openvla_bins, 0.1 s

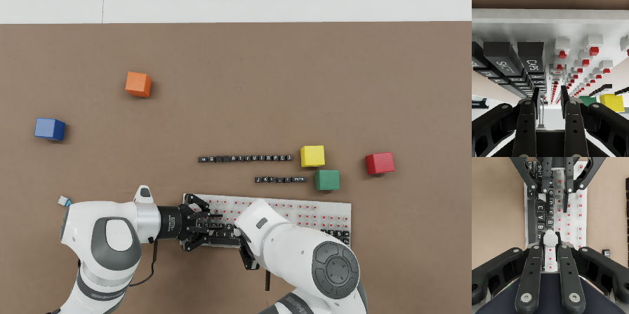R 10 170 736, -35 8 93, 6 -99 11, 15. L -48 163 815, 81 10 58, 5 -99 11, 28. Camera 867, 0 -11 -99

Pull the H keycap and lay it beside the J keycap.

128 128 128 128 128 128 0 128 128 128 128 128 128 82
